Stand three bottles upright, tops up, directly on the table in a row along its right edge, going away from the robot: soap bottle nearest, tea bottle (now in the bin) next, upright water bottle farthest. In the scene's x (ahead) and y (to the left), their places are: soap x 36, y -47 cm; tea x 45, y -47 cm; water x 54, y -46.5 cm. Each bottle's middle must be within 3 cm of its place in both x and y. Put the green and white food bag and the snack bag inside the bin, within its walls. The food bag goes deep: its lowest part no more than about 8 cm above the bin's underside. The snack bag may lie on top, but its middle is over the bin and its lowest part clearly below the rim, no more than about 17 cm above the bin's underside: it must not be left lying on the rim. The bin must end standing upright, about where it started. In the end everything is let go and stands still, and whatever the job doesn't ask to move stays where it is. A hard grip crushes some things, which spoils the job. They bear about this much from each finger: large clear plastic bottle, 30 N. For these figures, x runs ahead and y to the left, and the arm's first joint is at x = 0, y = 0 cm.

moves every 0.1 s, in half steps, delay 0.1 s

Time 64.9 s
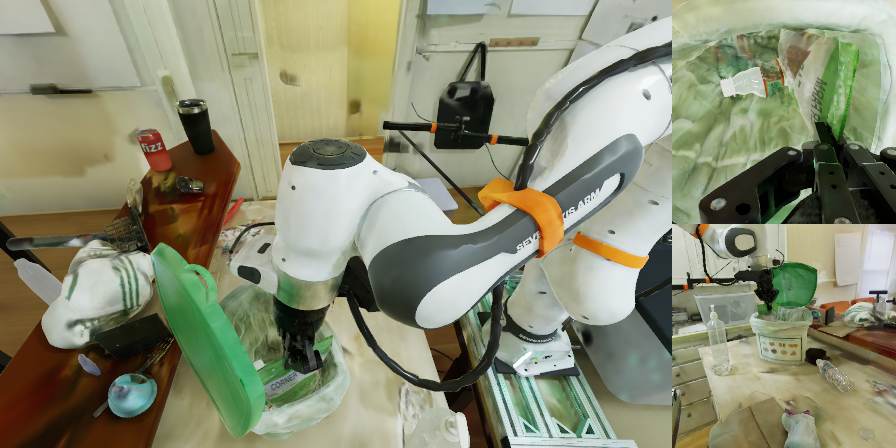C543 R482622301482597486545496411005e608534342

R494520505505500506495
R494518505505500506495
R493518504505500506495
R493520504505500506495
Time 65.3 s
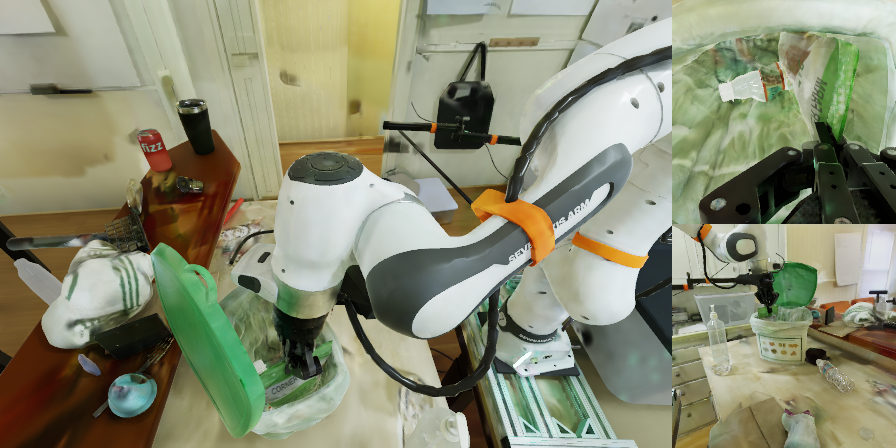C543 R482625301482598487545496411005e606535342

R495522503505500506495
R495518503505500506495
R496512504505500506495
R494506505504500507495
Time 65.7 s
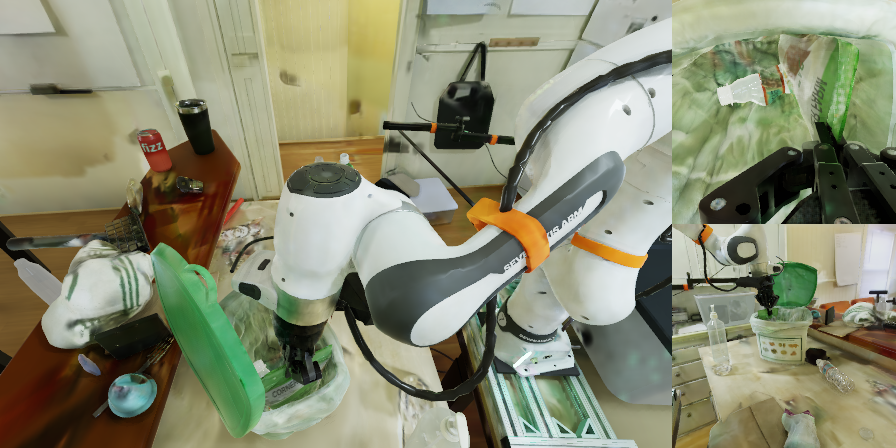C543 R482627301483598488545497411005e605535342

R494504505504500507495
R494502505504500507495
R495502507504500507522
R498502505503500505522
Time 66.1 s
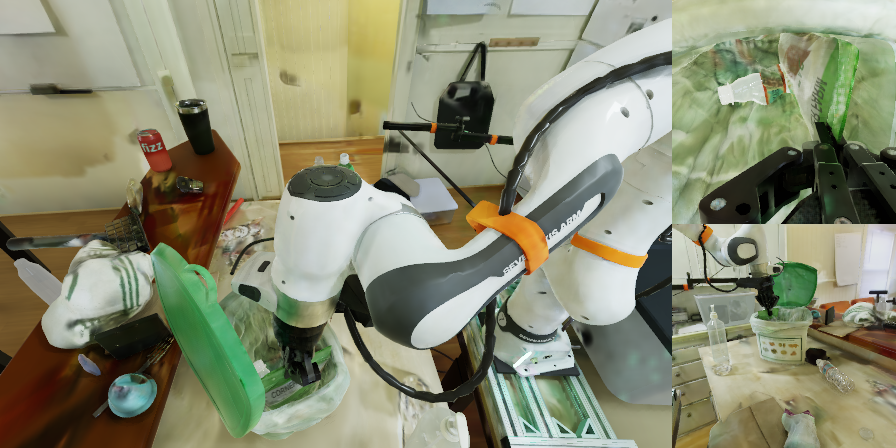C543 R481628301482598488545497411006e605535342

R500502504502500504521
R501498506502500504511
R503496505
R503496505
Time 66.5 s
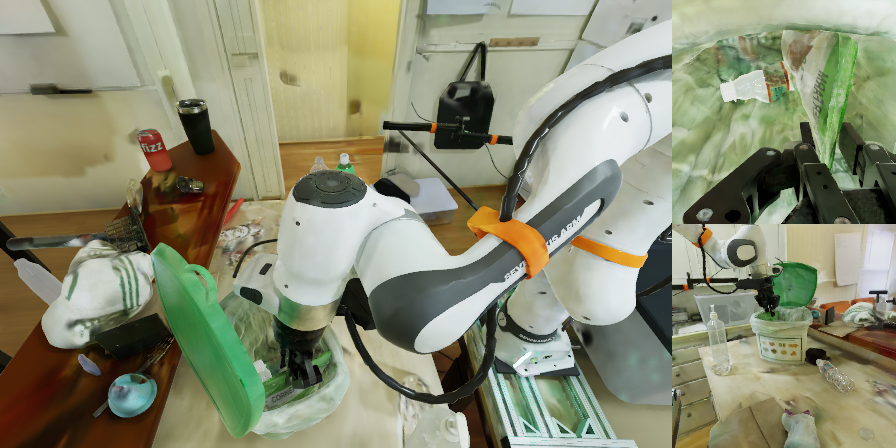C543 R481629301480597489545499411028e605535342

R504496503
R504496503
hold
hold
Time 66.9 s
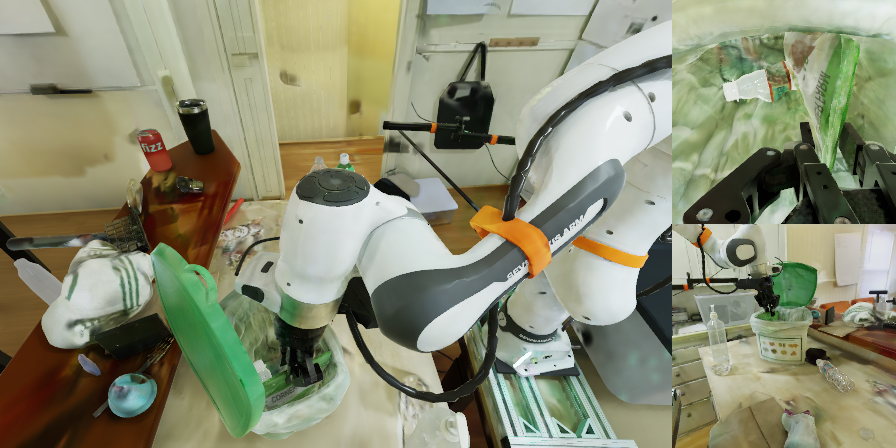C543 R481628301479597489545500411028e606535342

hold
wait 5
R505474502
R511448504
R519424506500502496523
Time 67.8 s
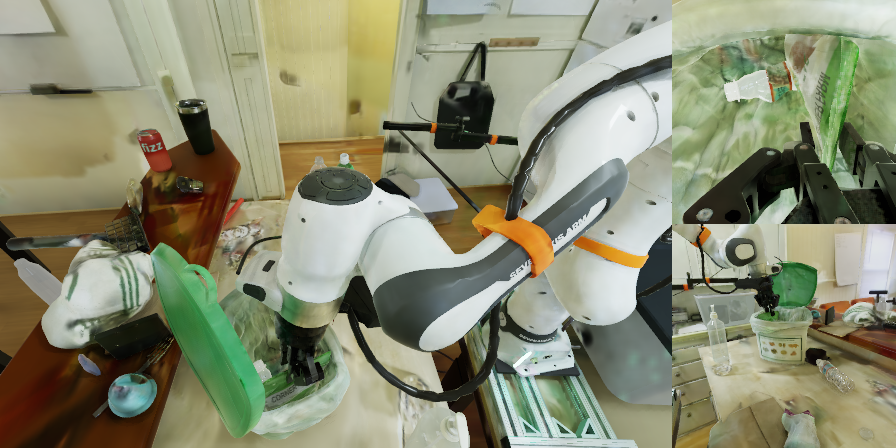C543 R481627302478597490545500411028e607534342

R529406506501504493523
R540406500503514483520
R547412495505522475510
R552426492507530470500
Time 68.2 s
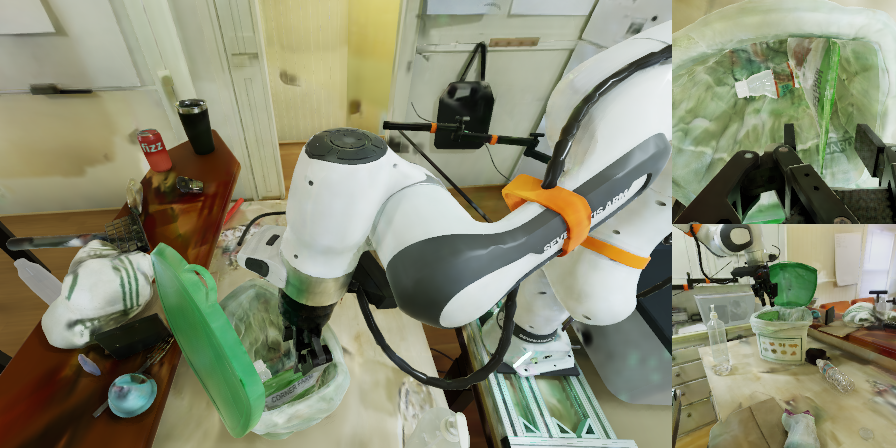C543 R485616304481598492541501409050e612534341

R549436491510534466500
R547450488509536464500
R546458484508536462500
R540470482505536460500
